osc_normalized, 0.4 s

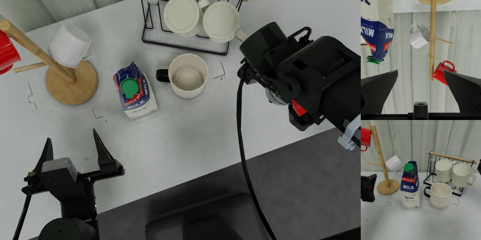R 356 -199 177, 11 -22 -97, 87 50 -2, 84. L 376 200 205, 98 -8 -16, 8 100 -1, 83. Camera 269 24 761, 15 -5 -99, -29 -96 0

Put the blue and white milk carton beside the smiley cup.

[0.000, 0.000, 0.000, 0.000, 0.000, 0.000, -1.00, -0.007, 0.032, 0.013, 0.009, 0.000, 0.010, -1.00]
